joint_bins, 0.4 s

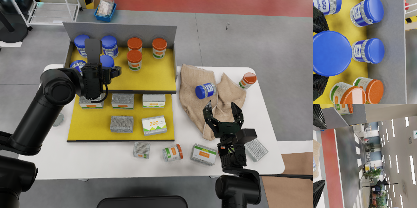R joints 18 -2 -13 -120 -16 8 9, 503 -311 210, 100 0 0, 0 -99 -15, 95. L joints -48 28 -32 -94 84 56 59, 647 157 208, 75 -2 -66, -3 -100 -1, 67. Camera 149 -2 866, 44 -6 -89, -2 -100 6

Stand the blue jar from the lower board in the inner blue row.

128 128 128 128 128 128 128 255 114 105 128 161 125 118 152 71
